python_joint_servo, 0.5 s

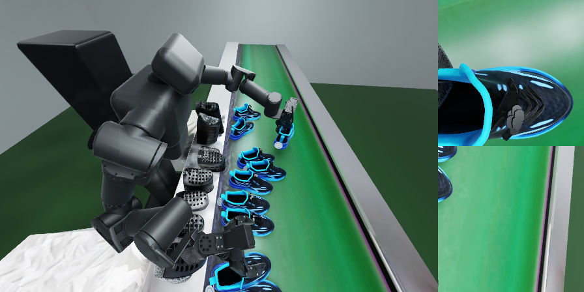R joints 25 -11 -32 -155 -3 72 43, 370 -328 209, 77 23 -59, 26 -96 -4, 108. L joints -68 43 -77 -86 142 -20 90, 548 315 149, 13 33 -94, 92 -38 0, 12. Camera 242 -412 782, -9 65 -75, 99 13 0
right.servo_j([0.440, -0.196, -0.551, -2.698, -0.058, 1.259, 0.744])
right.gripper.move(0.108)
left.servo_j([-1.187, 0.746, -1.353, -1.508, 2.482, -0.357, 1.567])
left.gripper.move(0.012)

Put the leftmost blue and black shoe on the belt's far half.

left.servo_j([-1.236, 0.461, -1.440, -1.120, 2.523, -0.404, 1.485])
left.gripper.move(0.000)
